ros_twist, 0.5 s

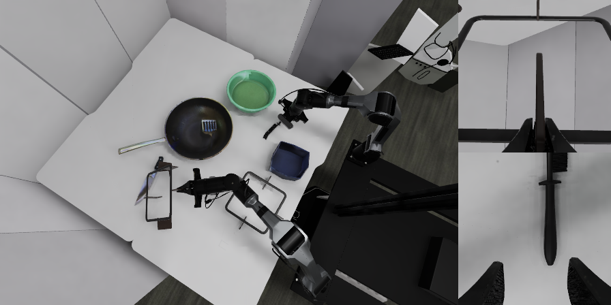R 376 -279 114, 6 -18 -98, 96 -25 10, 41. L 598 286 227, 76 53 -38, -57 82 -1, 4. Camera 375 299 1095, 16 -26 -95, -86 -51 0

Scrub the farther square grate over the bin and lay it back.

right_twist: {linear: {x: 0.001, y: 0.001, z: 0.001}, angular: {x: 0.00, y: 0.00, z: 0.00}}
right_gripper: {position: 0.042}
left_twist: {linear: {x: 0.000, y: 0.001, z: 0.000}, angular: {x: -0.01, y: 0.00, z: 0.00}}
left_gripper: {position: 0.000}
